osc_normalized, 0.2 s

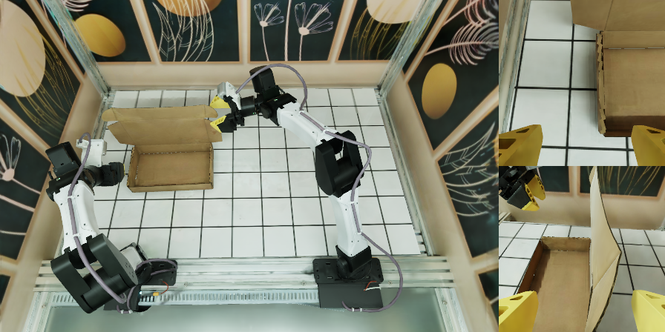R 421 91 233, -6 96 -27, 100 7 3, 63. L 276 413 159, 64 2 -77, 3 -100 -1, 59. Camera -167 -8 963, 49 -1 -87, -1 -100 0

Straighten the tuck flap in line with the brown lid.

[-0.007, 0.085, -0.006, 0.001, 0.021, 0.005, -0.11, 0.000, 0.000, 0.000, 0.000, 0.000, 0.000, -0.28]
